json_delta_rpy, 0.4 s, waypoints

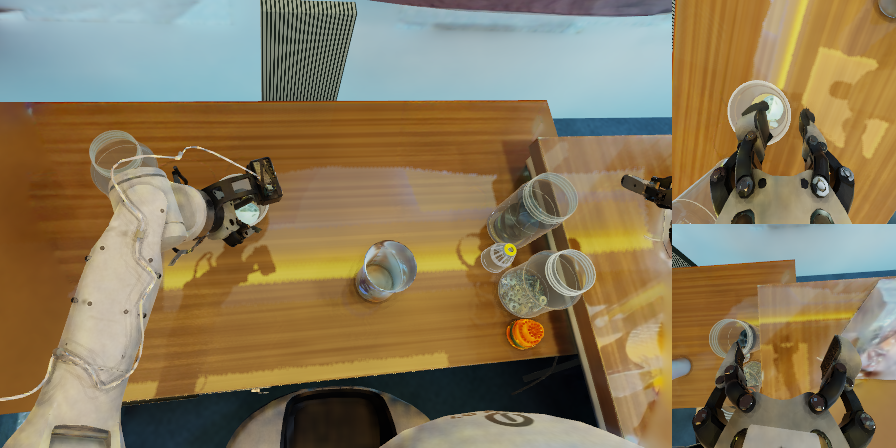R 466 -446 258, 71 0 -71, 1 -100 1, 111. L 462 218 83, 30 -50 -82, -93 -35 -13, 38. Camera 153 186 873, 35 -15 -93, -5 -99 14

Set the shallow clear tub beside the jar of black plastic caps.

{"right": {"position": {"x": 0.9, "y": -0.4, "z": 0.9}, "rotation": {"roll": 0.4, "pitch": -0.4, "yaw": -0.6}, "grip": 0.93}, "left": {"position": {"x": 0.5, "y": -3.8, "z": -0.8}, "rotation": {"roll": 0.1, "pitch": 0.0, "yaw": -0.4}}}
